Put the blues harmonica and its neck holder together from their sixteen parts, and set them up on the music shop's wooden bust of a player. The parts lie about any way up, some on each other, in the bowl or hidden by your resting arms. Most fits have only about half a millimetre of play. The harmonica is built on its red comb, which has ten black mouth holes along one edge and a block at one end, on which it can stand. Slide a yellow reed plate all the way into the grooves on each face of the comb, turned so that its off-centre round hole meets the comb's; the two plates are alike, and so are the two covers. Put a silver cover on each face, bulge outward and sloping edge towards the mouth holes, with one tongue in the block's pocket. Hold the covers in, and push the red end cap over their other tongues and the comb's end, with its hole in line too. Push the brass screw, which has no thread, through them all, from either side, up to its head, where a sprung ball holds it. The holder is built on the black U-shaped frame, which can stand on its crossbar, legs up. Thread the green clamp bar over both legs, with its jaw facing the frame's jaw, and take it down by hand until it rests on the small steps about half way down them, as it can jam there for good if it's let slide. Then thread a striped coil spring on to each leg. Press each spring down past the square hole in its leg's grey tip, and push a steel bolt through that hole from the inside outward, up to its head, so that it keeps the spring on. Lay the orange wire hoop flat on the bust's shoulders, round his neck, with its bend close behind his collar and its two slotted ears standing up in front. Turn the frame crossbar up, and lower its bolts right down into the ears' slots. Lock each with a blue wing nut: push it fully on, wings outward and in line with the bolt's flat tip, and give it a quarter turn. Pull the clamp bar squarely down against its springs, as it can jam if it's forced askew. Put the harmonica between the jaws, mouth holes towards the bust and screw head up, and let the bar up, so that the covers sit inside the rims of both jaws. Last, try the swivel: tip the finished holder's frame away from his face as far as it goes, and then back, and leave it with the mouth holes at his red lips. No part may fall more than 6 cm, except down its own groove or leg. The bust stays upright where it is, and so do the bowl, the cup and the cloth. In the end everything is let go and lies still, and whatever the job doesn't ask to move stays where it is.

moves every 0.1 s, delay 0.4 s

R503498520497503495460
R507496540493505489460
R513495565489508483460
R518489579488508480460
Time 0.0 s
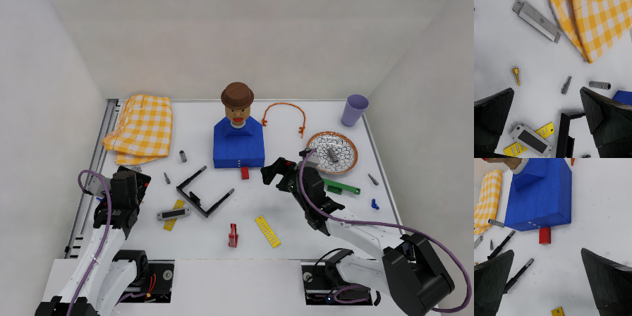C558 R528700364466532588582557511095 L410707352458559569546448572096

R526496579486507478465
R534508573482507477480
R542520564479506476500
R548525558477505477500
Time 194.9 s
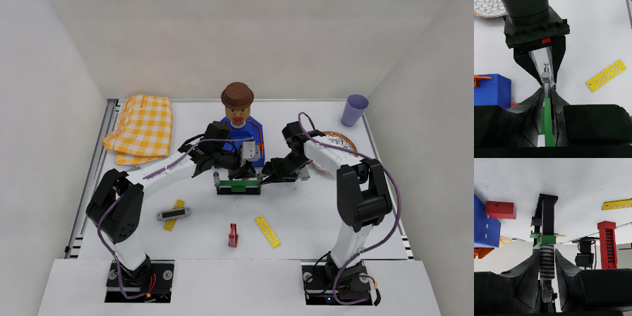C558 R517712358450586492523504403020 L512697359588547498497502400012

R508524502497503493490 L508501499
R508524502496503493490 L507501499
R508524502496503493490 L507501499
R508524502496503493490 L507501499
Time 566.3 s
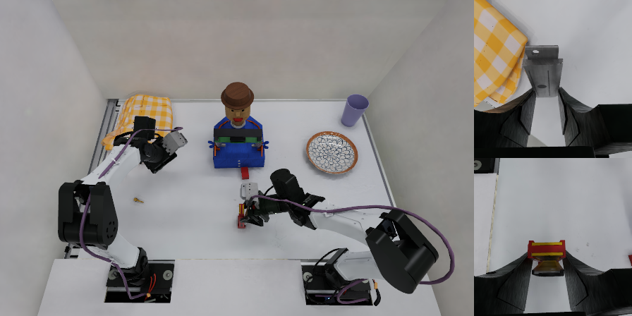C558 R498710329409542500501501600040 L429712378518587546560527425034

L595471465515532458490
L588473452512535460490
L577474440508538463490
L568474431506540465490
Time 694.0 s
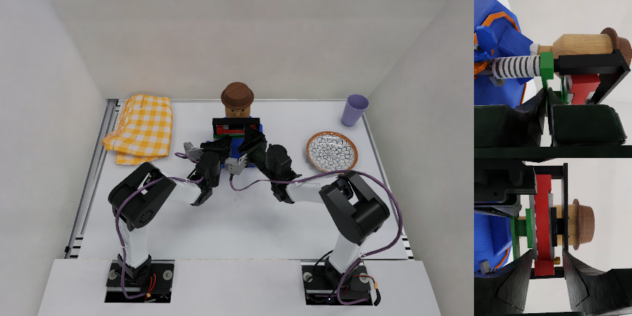C558 R503683392435505576501400507041 L489695397509507599502400507005

R528520473493500496500
R526524476492500495500
R522526480492500494500
R514530489491500494500
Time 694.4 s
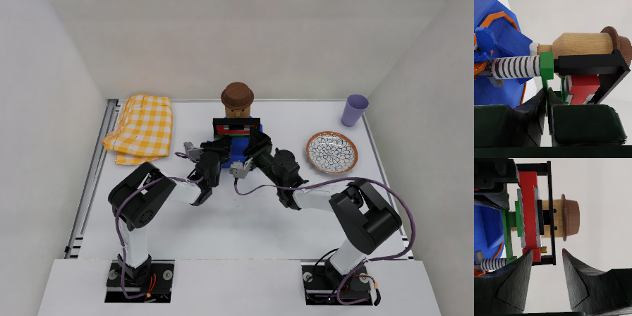C558 R507678386435500576504400503041 L489695397510507599503400507005

R511534492490500493500
R510536494489500492500
R511537493489500492500
R511534493489500493500
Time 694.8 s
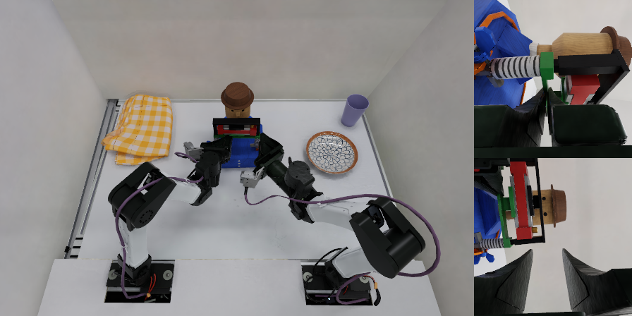C558 R515674377436496576506400499041 L489695397510507599503400507005

R509535494489499493500
R508538496488499492500
R507539496487499492500
R507539496487500492500
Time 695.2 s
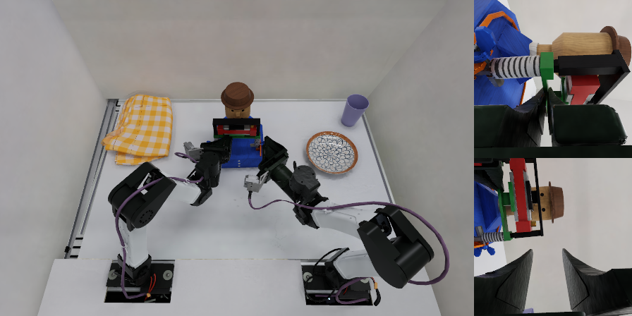C558 R517673374436495576506400498041 L489695397510507599502400507005

R505539497487500492500
R504540500487500492500
R502541502487500492500
R501542503487500492500
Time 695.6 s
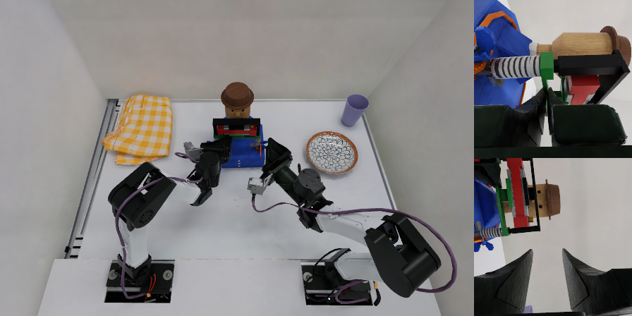C558 R520672371436494576507400498041 L489695397510507599502400507005

R501541503487500492500
R501541503487500492500
R501539503488500492500
R500533502490499493500
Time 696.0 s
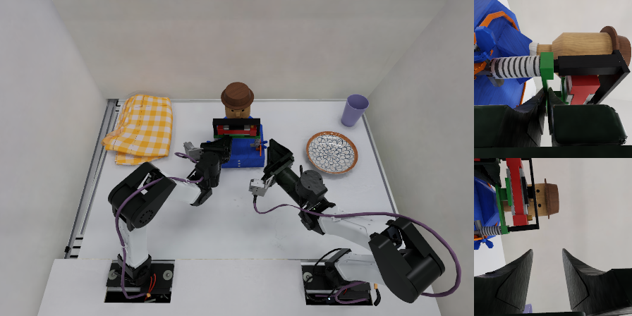C558 R520672370436494576507400498041 L489695397510507599502400507005

R500522501493499496500
R499511500496499498500
R499502499
hold
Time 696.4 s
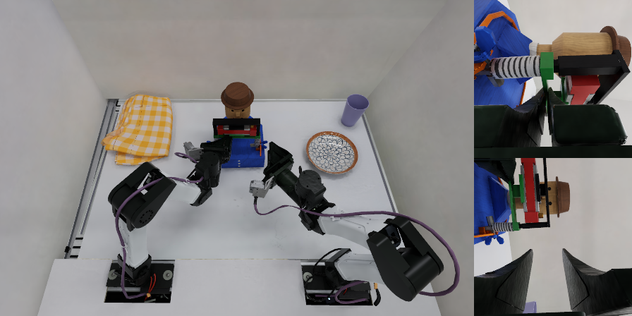C558 R521678371436501577502400504041 L489695397510507599502400507005

R499497500
R499496500
R499495500
R500495500
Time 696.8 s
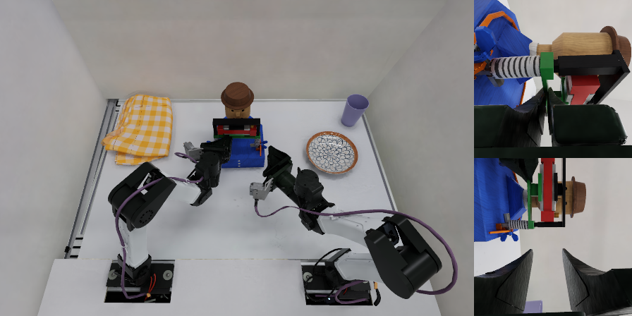C558 R521683371435508576499400509041 L489695397510507599502400507005

R500495500
R500495500
R499495500
R500495500
R500495501
R500495501
R500496500
R500496500
R500496501
R500496501
R500497500
R500497500
R500498500
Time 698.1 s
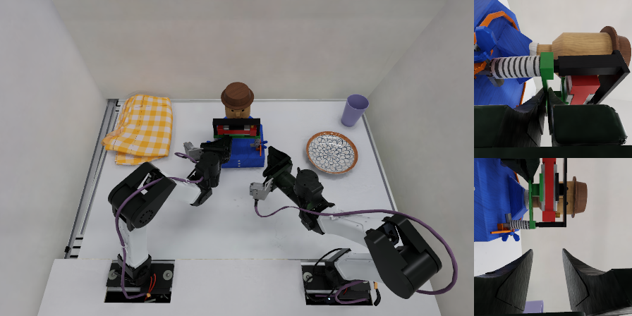C558 R521683371435508576499400510041 L489695397510507599502400507005

hold
hold
hold
hold
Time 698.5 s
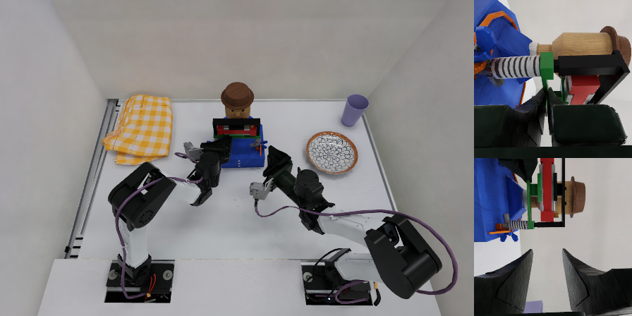C558 R521682371435507576500400509041 L489695397510507599502400507005

L501491498505500498500
L502483497511500497500
L502483495514500497500
L502483493516500498500
L502487494514499499500
L502490495511499500500
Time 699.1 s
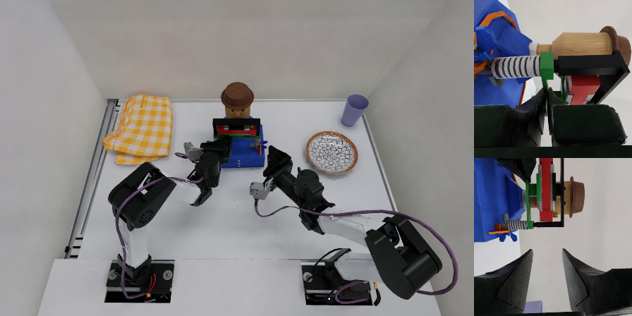C558 R521682371435507576500400509041 L489695397510506599502400506005

L502493496508499500500
L502496496506500501500
L502497496505500501500
L502499496504500501500
